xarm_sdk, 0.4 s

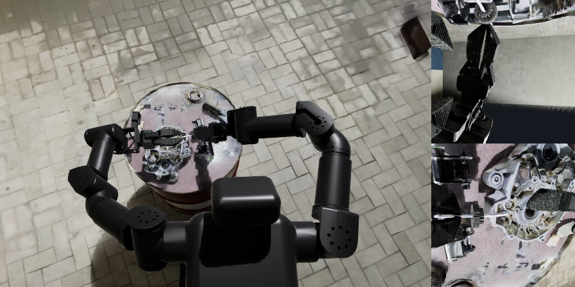R 465 120 90, 26 50 -83, 93 9 34, 3. L 419 195 186, 8 -100 -1, 0 -1 100, 65. Camera -19 53 1298, 34 0 -94, -1 -100 -1
right.set_servo_cartesian([465.2, 119.8, 89.7, 157.3, -26.6, 105.9])
right.set_gripper_position(30)
left.set_servo_cartesian([419.3, 195.1, 185.9, 90.4, 0.1, 4.8])
left.set_gripper_position(588)

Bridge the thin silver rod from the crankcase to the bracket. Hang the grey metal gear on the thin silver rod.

right.set_servo_cartesian([464.8, 119.1, 88.1, 157.4, -26.4, 105.8])
right.set_gripper_position(215)
left.set_servo_cartesian([419.2, 194.9, 186.0, 90.4, 0.1, 4.7])
left.set_gripper_position(592)
